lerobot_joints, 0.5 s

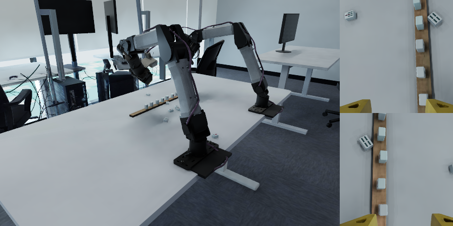R joints 10 118 107 -58 -35 -81, 450 -141 166, 20 62 -76, 96 3 28, 38. L joints -10 114 101 -52 36 76, 445 135 166, 23 -63 -74, -96 -3 -28, 37. Camera -396 932 476, 60 -70 -39, -76 -65 0
{"right_j1.pos": 9.5, "right_j2.pos": 117.9, "right_j3.pos": 106.9, "right_j4.pos": -57.7, "right_j5.pos": -35.1, "right_j6.pos": -81.1, "right_grip.pos": 40, "left_j1.pos": -9.7, "left_j2.pos": 114.5, "left_j3.pos": 100.8, "left_j4.pos": -51.8, "left_j5.pos": 35.6, "left_j6.pos": 75.9, "left_grip.pos": 39}

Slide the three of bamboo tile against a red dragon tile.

{"right_j1.pos": 9.5, "right_j2.pos": 117.9, "right_j3.pos": 106.9, "right_j4.pos": -57.7, "right_j5.pos": -35.1, "right_j6.pos": -81.1, "right_grip.pos": 41, "left_j1.pos": -16.2, "left_j2.pos": 124.4, "left_j3.pos": 103.1, "left_j4.pos": -48.7, "left_j5.pos": 33.8, "left_j6.pos": 68.4, "left_grip.pos": 40}
